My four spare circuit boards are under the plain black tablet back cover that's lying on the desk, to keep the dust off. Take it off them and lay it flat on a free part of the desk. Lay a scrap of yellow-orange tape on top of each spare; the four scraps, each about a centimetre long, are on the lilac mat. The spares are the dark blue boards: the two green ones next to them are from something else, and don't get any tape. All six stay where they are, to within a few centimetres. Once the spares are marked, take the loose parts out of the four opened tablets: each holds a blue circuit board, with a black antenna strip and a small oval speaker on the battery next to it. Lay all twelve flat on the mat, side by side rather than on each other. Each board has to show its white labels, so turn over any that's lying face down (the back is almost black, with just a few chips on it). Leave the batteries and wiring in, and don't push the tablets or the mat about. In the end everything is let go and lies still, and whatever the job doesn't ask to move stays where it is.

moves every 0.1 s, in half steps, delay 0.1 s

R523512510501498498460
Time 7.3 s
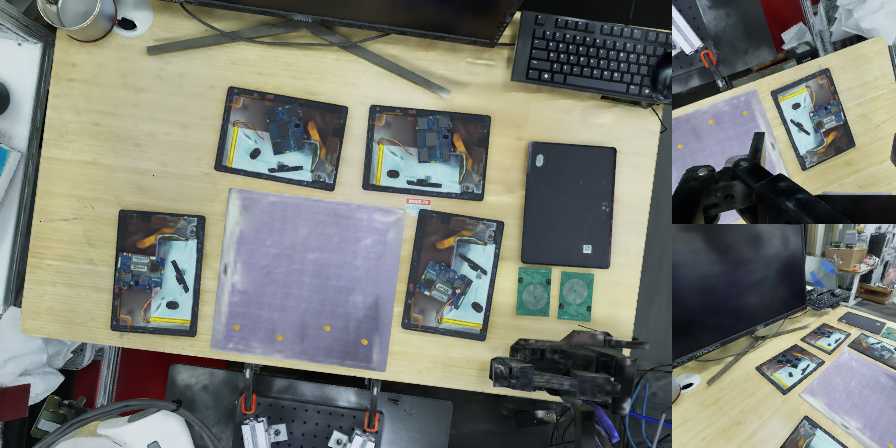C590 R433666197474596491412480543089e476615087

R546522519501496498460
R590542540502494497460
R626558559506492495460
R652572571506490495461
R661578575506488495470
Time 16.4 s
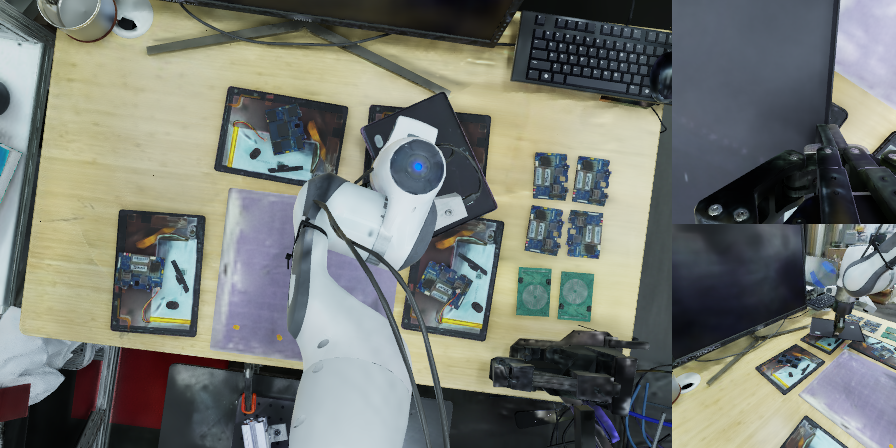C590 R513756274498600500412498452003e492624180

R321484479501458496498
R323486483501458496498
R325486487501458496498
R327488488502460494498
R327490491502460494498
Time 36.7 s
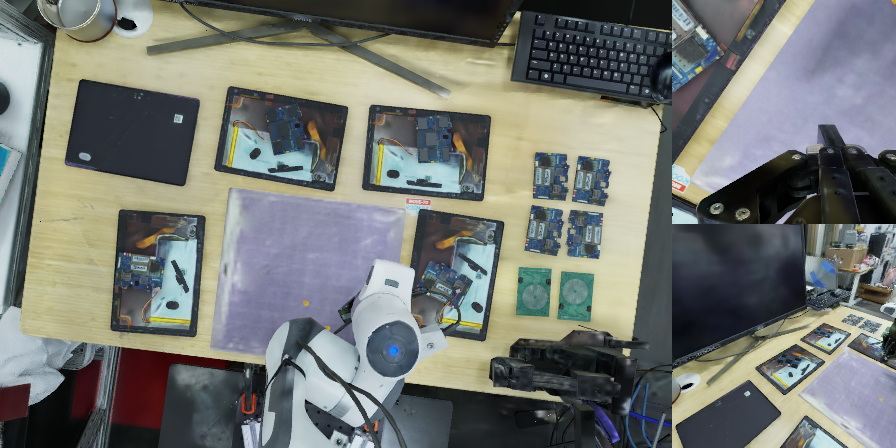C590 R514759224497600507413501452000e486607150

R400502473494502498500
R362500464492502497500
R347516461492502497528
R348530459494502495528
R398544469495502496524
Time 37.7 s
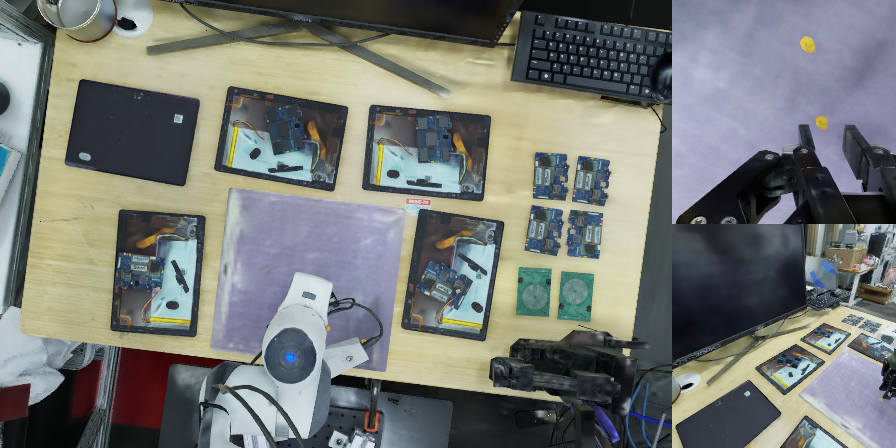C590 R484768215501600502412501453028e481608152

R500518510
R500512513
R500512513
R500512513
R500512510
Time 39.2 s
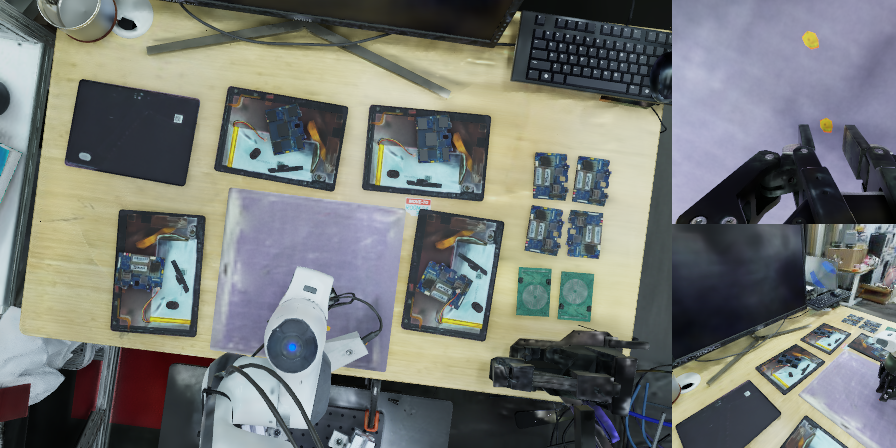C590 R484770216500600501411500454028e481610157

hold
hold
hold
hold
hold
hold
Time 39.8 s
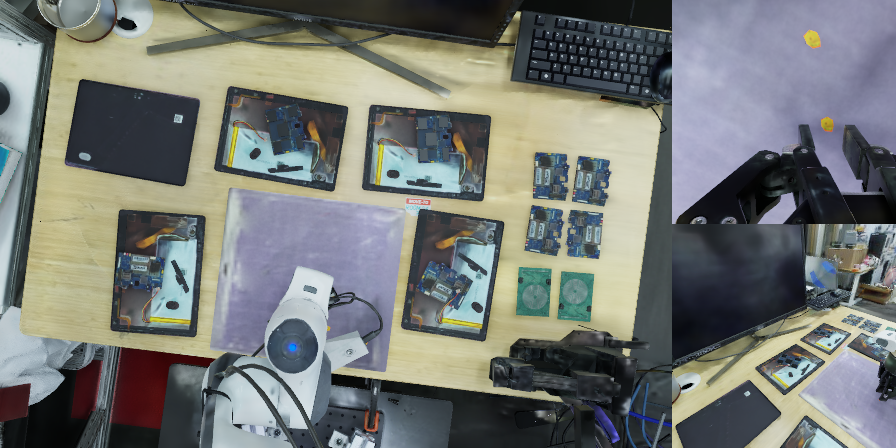C590 R484770217500600501412501453028e481609156

R501500496
R499500494
R499500494
R501500496
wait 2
R498506499
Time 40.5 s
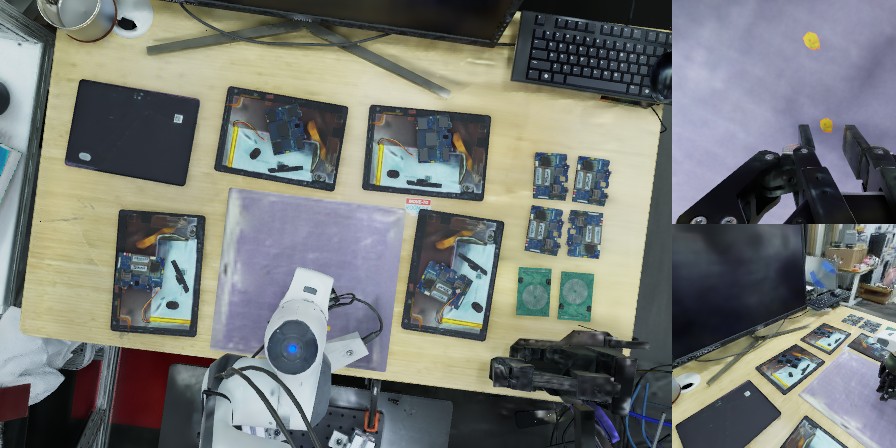C590 R484770216500600501412500453028e481609156

R498512499498498499500
R498512499
R500518500
R499524502
R500526503
R499532504
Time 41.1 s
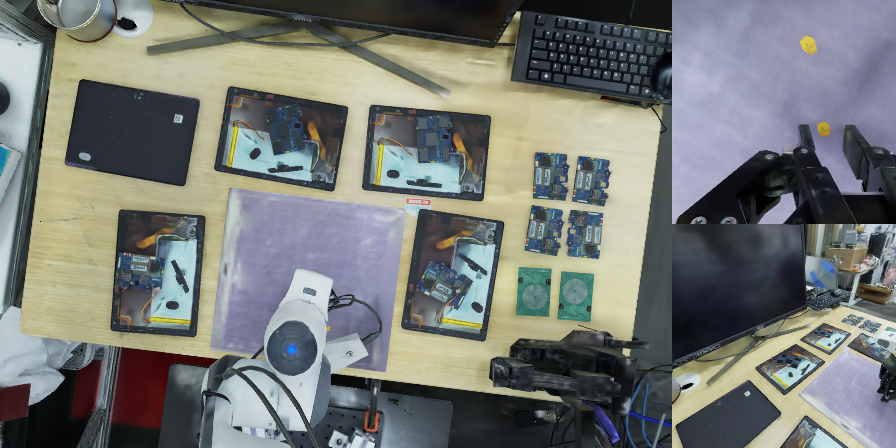C590 R484771215500600500412500453028e481610157

R501534506
R500534507
R501536508
R500536510
R500534513
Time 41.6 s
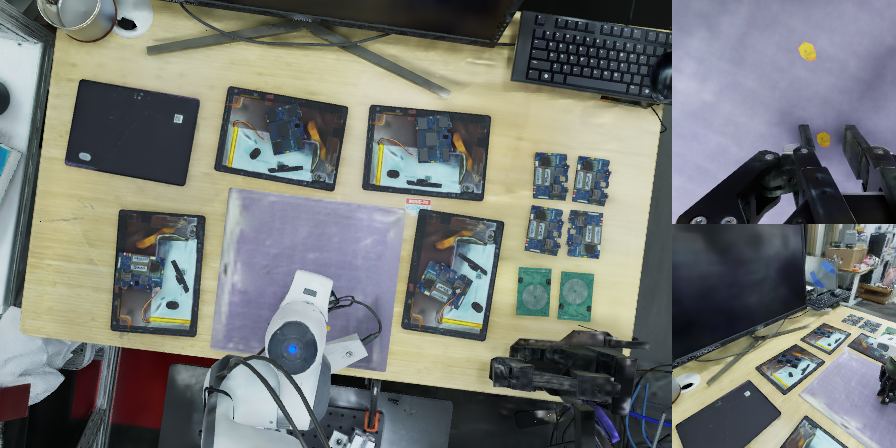C590 R484774214500600500412500453028e481611160

R500500500
hold
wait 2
R500500500500500500488
R500504500500500500488
R500504500500500500491
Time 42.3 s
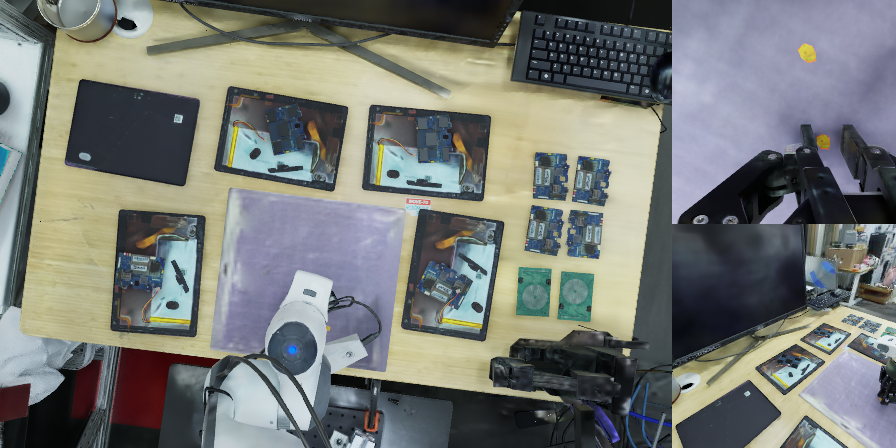C590 R484773214500600500412500453016e481611160

R500504500
R500504500
R500504500
R500504500
R502504501
R500504500
R500504500
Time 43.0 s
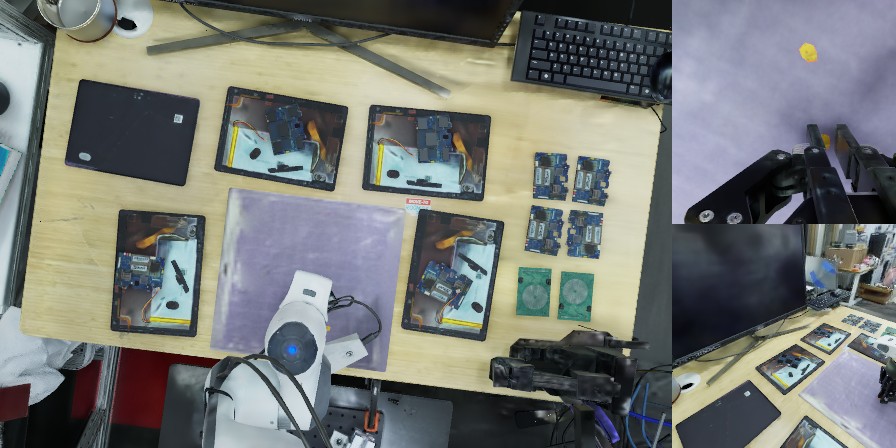C590 R484773214500600500412500452016e482611160

R499526502
R499530502
R499530502500502500484
R499526502499502502484
R497522500497500500487e501512528
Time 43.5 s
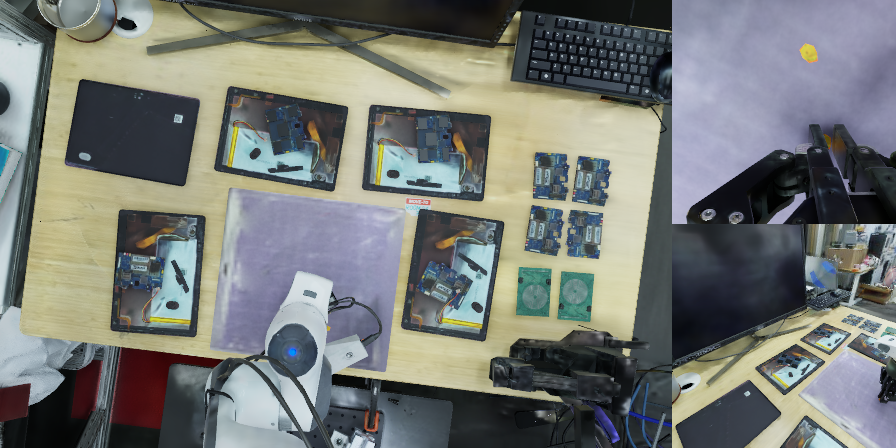C590 R485773214500600501412501453009e482611160

R497520500497500500492
R497520500497500500492
R497520500497500500492
R497518500
R497518500
R500500500500500500492
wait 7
R500492500
R500484500
R500480500
R500474500
R500476497
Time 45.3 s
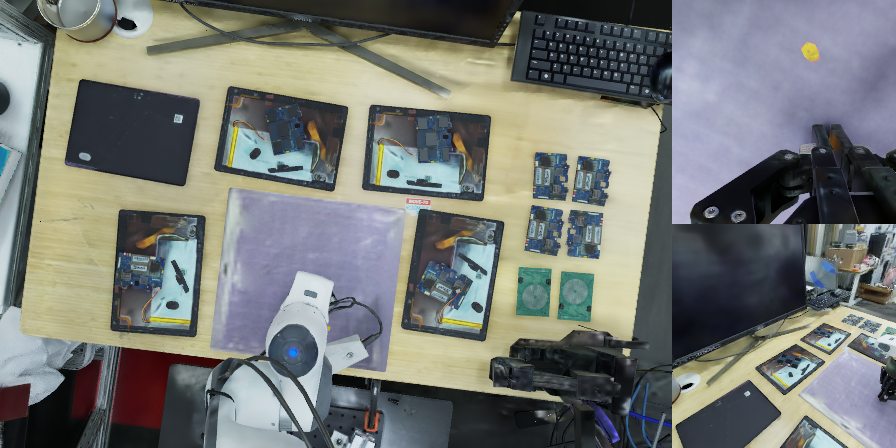C590 R485773215501600502412501453009e482611159

R498478496
R498484493
R498486493
R498488493
R498490493
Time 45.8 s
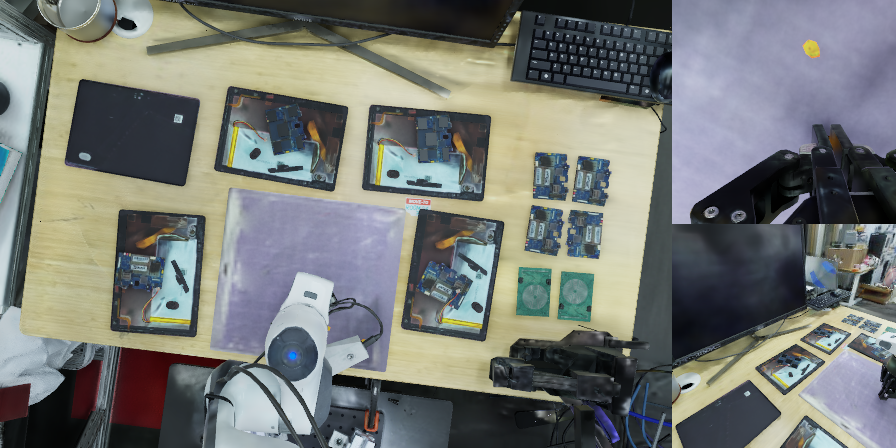C590 R485771215501600502412502453008e482610157

R498490496
R498492499
R498496499
hold
hold
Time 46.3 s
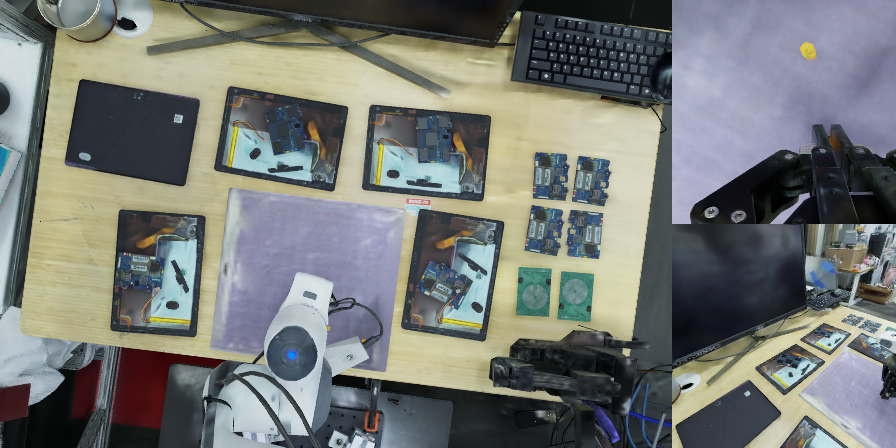C590 R485770214501600501412501453008e481609155

hold
R499488502
R499474502
R524460511500510500492
R550450520500518500492
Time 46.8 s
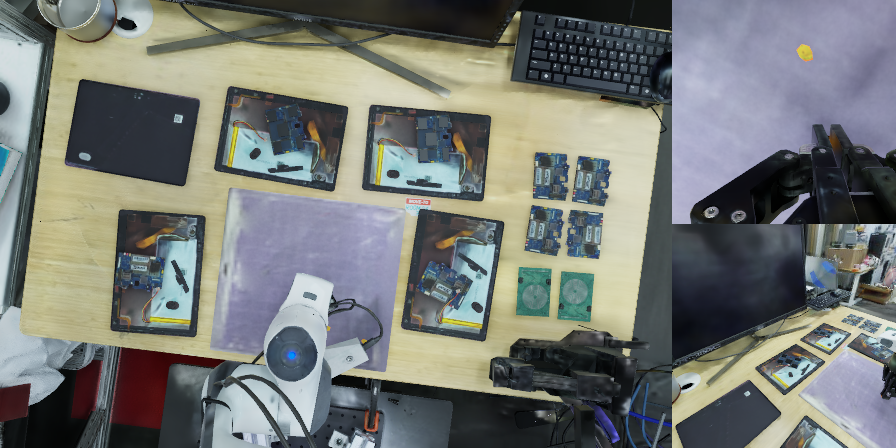C590 R485768214500600500411501454008e482608153

R598458536502538501492
R636470549502554501492
R663486559500566500492
R675498563499570502492
R677510567497572500492
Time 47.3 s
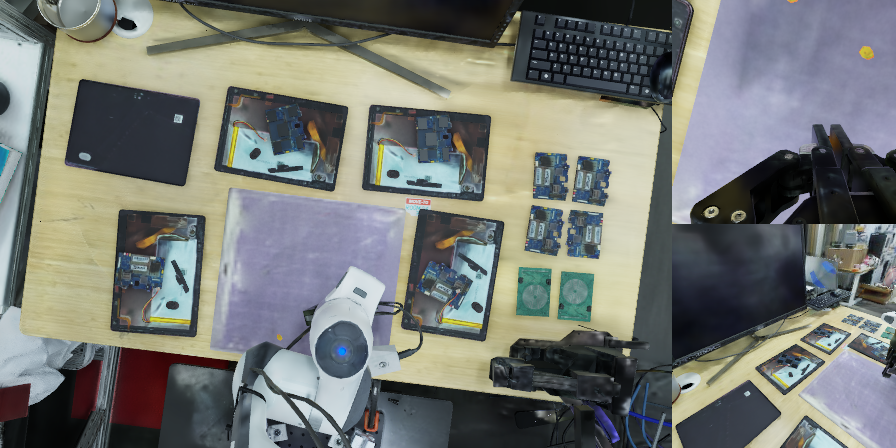C590 R507760220500600502401500484008e486607149

R677520570496572502492
R678526573494572501492
R679528574494572501492
R682530574494574501492
R685532573494574501492
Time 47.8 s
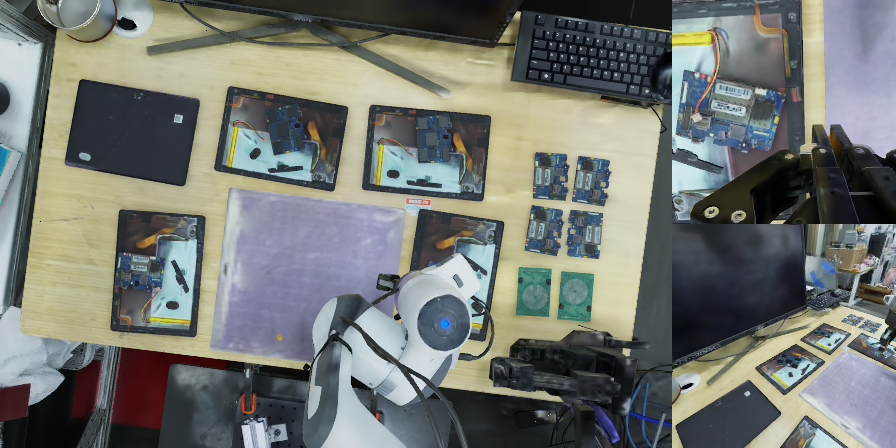C590 R538758231499600503404498529008e495612159

R688532573493574500492
R691532572494572498492
R692534574494572498492
R693536572494572498492
R692538571493572500492
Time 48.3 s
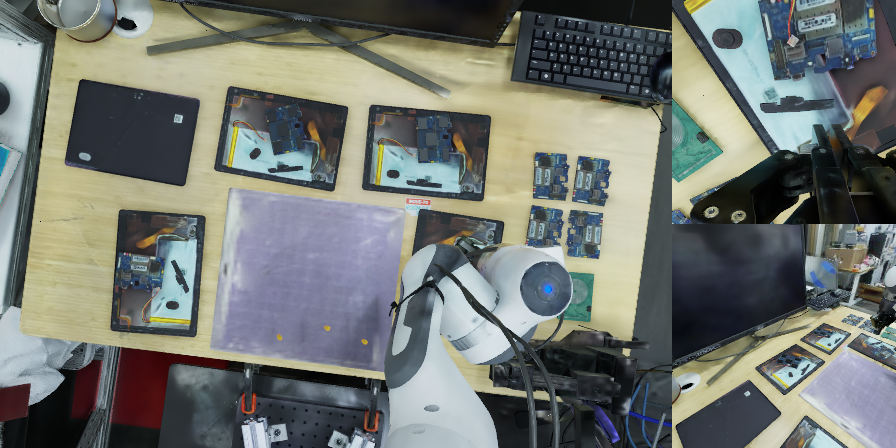C590 R569758242499600503428497569008e505622172

R692540571493572500492
R671548562494562498492
R651556555492552497492
R610568543492536497492
R579574531492524497492
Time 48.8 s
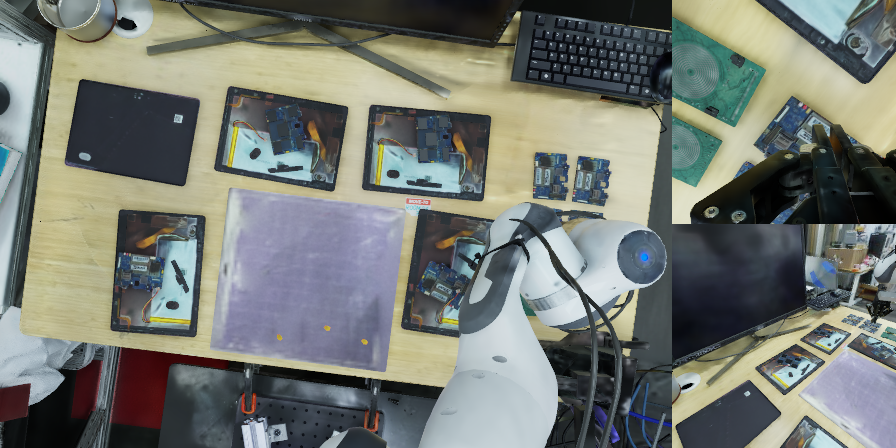C590 R596760251498600502458497591008e516636182

R552572521494514498492
R535566514495508496492
R527556508495506496492
R522546504495504496492
R523538502495502496517
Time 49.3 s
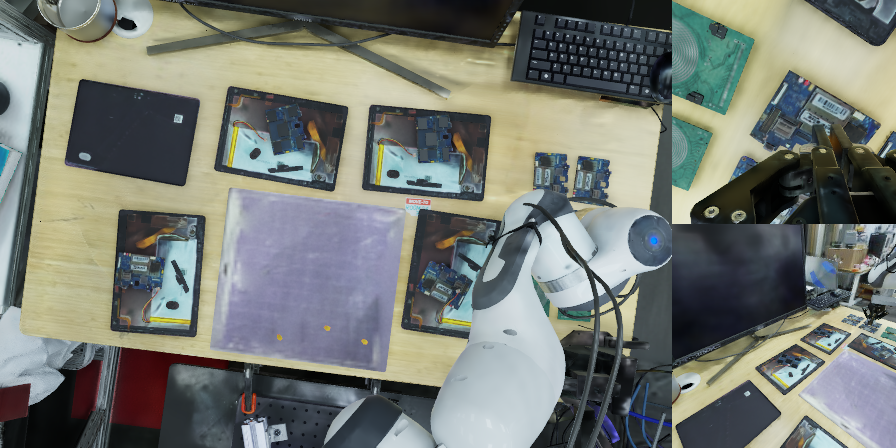C590 R600767253498600501463498593008e520644186

R522532501495502496517
R522528501495502496516
R521526498497502498507
R520512497
R520500497
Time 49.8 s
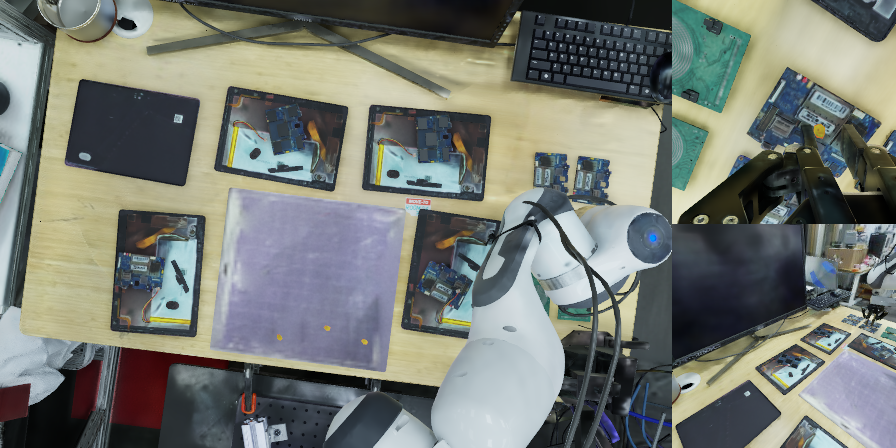C590 R601768254498600501463498593025e520644187

R489492484497490498500
R459486472495476496500
R408488446495452496500
R366490425496434495500
R337492408499422494500
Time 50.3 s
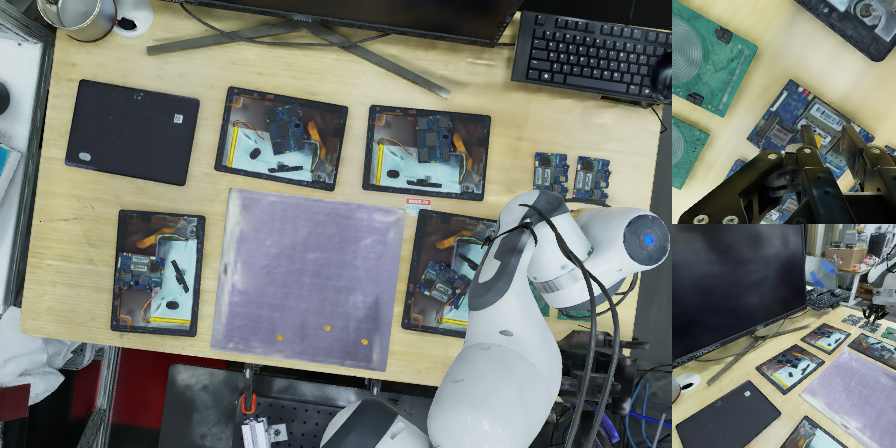C590 R593766251497600500449498586025e516639184

R322492397499416494500
R318492389499412494500
R319490388500412493500
R321488389502412494500
R323488390503410492500
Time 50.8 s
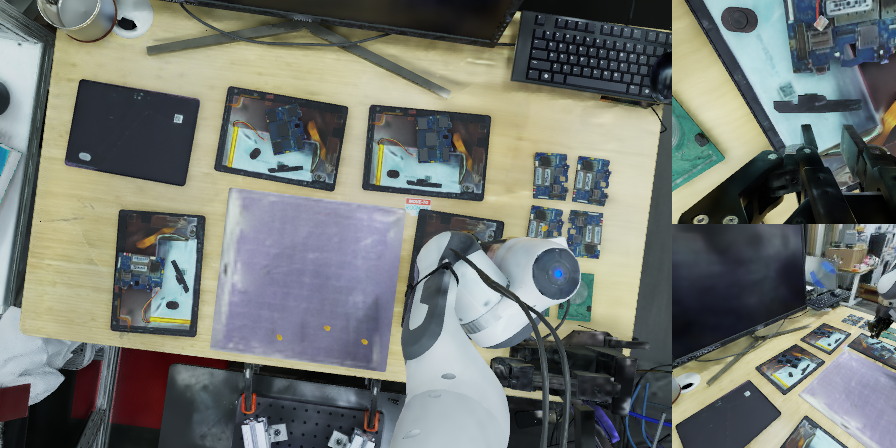C590 R561767237497600498413498550025e505623173

R326488392505410494500
R329488395505410494500
R331488399505412494500
R334486401506412495500
R335486404506412495500
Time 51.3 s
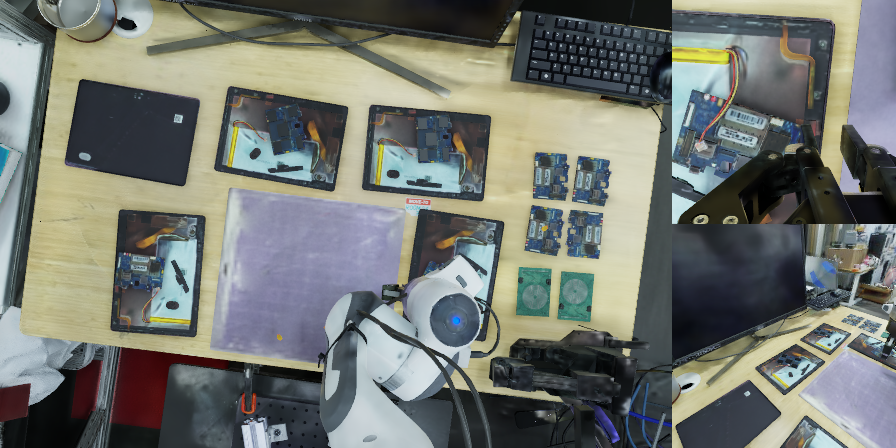C590 R528767220497600497400497499025e494612160

R336486405508410493500
R349490412508416493500
R360496420509422494500
R403506443508442496500
R439518462508460496500
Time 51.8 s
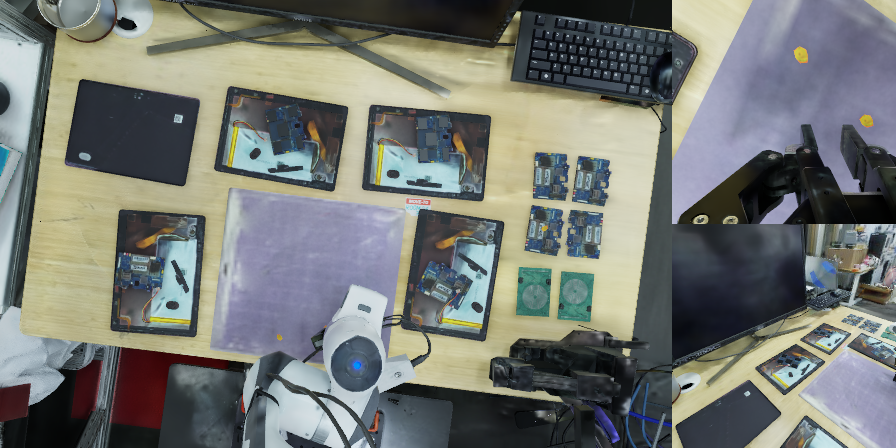C590 R499767205499600496412497452025e485607149

R473520482510476497500
R492522494507486498500
R500518500507492498500
R502514504504494498500
R502512504504494498500
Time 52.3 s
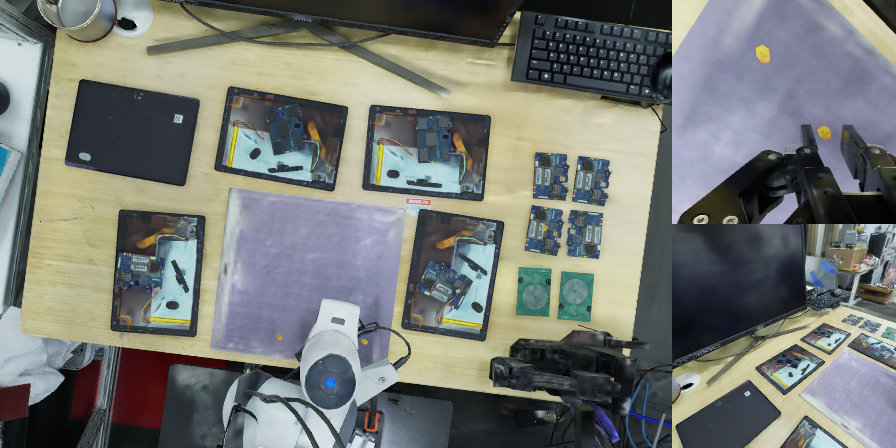C590 R496769202499600497416498446025e483607148

R501508506504494498500
R500508507507494498500
R500508507507496498500
R500508503
R498506499
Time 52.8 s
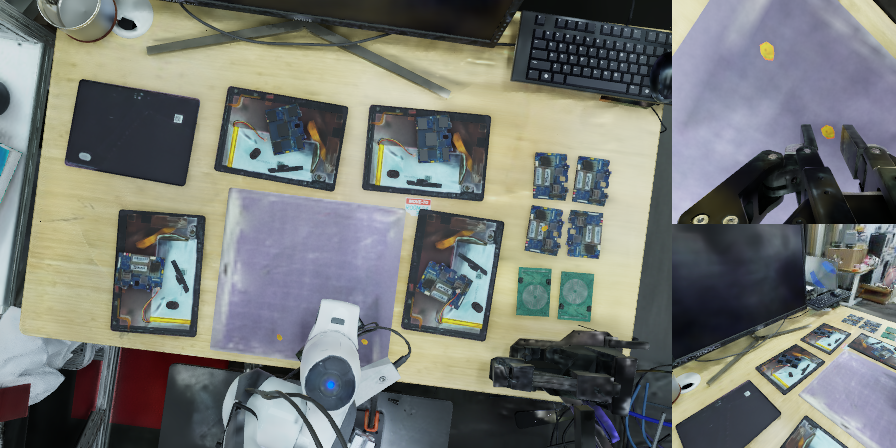C590 R496770203500600500417499445025e484607150

hold
hold
hold
hold
hold
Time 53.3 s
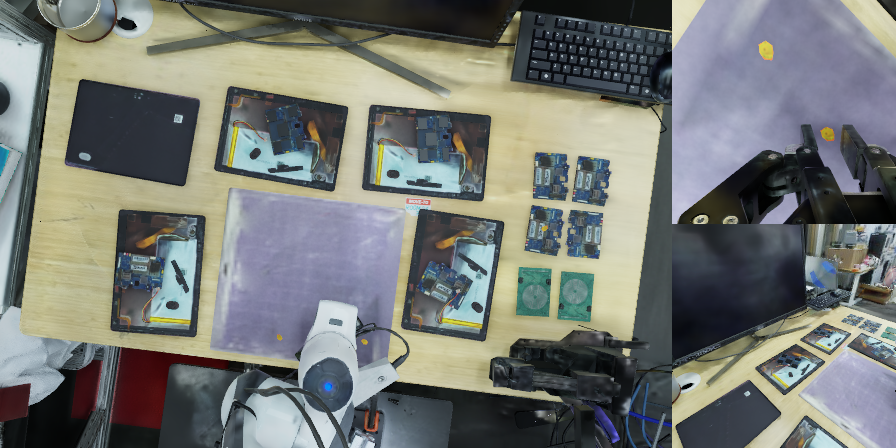C590 R496771203500600500417500444025e484608152

R498502503
R494506505
R491510508
R492516507
R495520506
R498522506
R498524506
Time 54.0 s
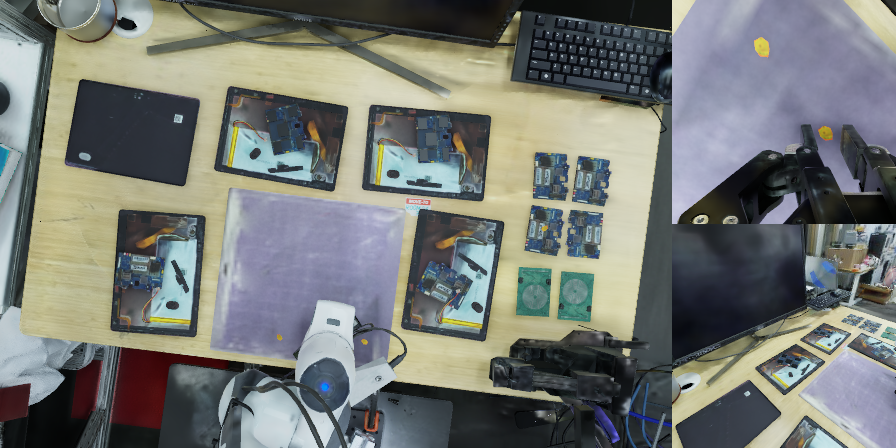C590 R495772203500600501417501444025e483608153

R500524507
R503524510
R500500500
R500500500500500500500
R500498500
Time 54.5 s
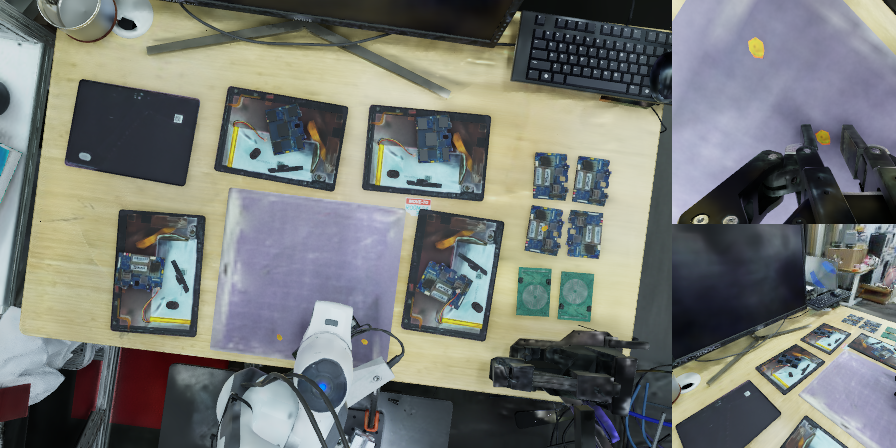C590 R495773203500600501417501444025e484609156

R500496500
hold
R500496500500500500491
R500498500500500500491
R500498497500500500494
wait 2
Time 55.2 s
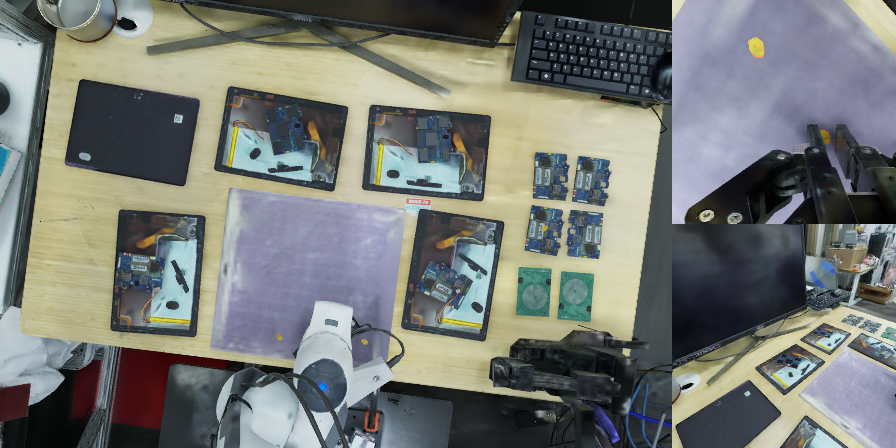C590 R494773202501600501417501444016e484609155

hold
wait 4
R502510501
R502512501
R500514503500502500484
R500518503500502500484
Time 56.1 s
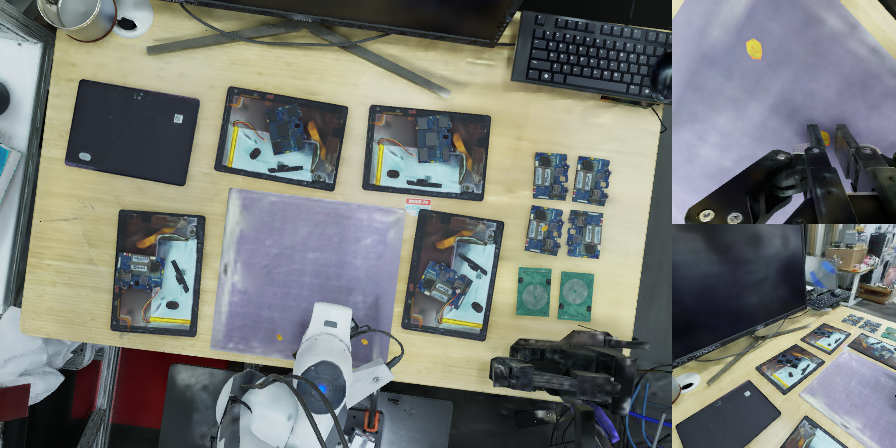C590 R494773202501600501418501443013e484609155

R502518504500502500488
R502518504499502502491
R502518504497502500491
R502520504497502500491
R502520504
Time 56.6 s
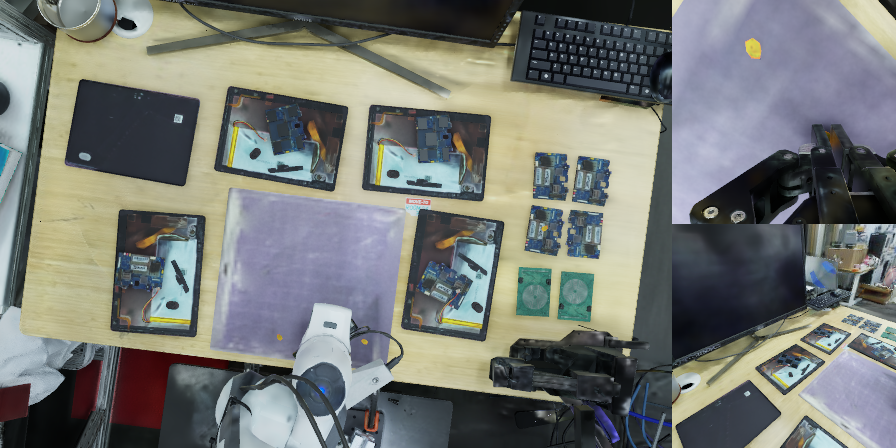C590 R494773202501600502418502443009e484609155

R502520504
R500500500500500500491
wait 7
R500486500
R500472500
R513446510
R522426517498502499491
R564426545497506498491
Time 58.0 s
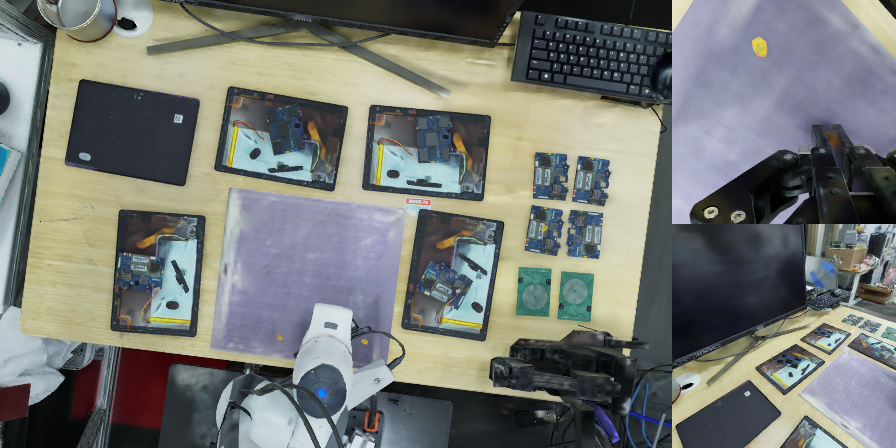C590 R495769203501600502418502443009e484608151

R603436569496512495491
R637458590493514492491
R657480600492516491491
R661500605489516492491
R661516608489516492491
